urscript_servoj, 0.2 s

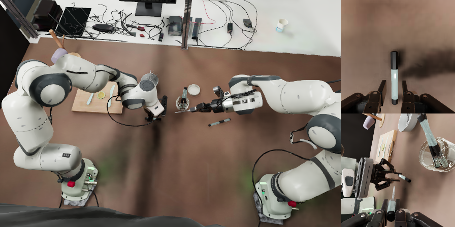R joints 26 11 12 -139 107 133 -72, 360 -70 167, -2 89 -45, 23 -43 -87, 14. L joints 1 26 -44 -134 36 148 18, 355 173 38, 0 0 -100, -100 -2 0, 28. Camera -146 23 1168, 43 3 -90, 8 -100 1
servoj([0.4533, 0.1880, 0.2013, -2.4330, 1.8718, 2.3156, -1.2652]) # right
rq_move(215) # right
servoj([0.0164, 0.4512, -0.7615, -2.3435, 0.6234, 2.5904, 0.3217]) # left
rq_move(172) # left

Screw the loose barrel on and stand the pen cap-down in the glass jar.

rq_move(254) # right
servoj([-0.0104, 0.4803, -0.7271, -2.3361, 0.6646, 2.6080, 0.2923]) # left
rq_move(174) # left
